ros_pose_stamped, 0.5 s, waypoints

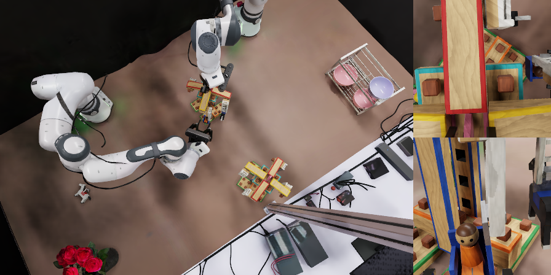R 406 -53 79, -56 71 -43, 80 60 -3, 51. L 313 28 284, 0 0 -100, 60 -80 0, 23. Camera 724 -233 1329, -19 12 -97, 53 85 0
right_pose: {position: {x: 0.4055, y: -0.0531, z: 0.0788}, orientation: {x: -0.382, y: -0.754, z: -0.227, w: 0.484}}
right_gripper: {position: 0.0510}
left_pose: {position: {x: 0.3125, y: 0.0283, z: 0.2843}, orientation: {x: 0.948, y: 0.317, z: 0.000, w: 0.002}}
left_gripper: {position: 0.0234}

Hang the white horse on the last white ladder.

right_pose: {position: {x: 0.4077, y: -0.0617, z: 0.0827}, orientation: {x: -0.378, y: -0.760, z: -0.220, w: 0.480}}
right_gripper: {position: 0.0512}
left_pose: {position: {x: 0.3124, y: 0.0284, z: 0.2843}, orientation: {x: 0.948, y: 0.317, z: 0.001, w: 0.002}}
left_gripper: {position: 0.0228}
